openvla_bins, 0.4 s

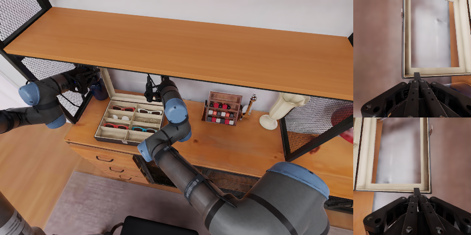R -65 -194 819, -22 -58 79, 4 -81 -58, 0. L -393 -233 842, 46 -50 73, -4 81 58, 0. Camera 855, 0 -53 -85

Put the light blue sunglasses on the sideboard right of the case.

127 130 127 128 128 128 1 128 130 128 128 128 128 0
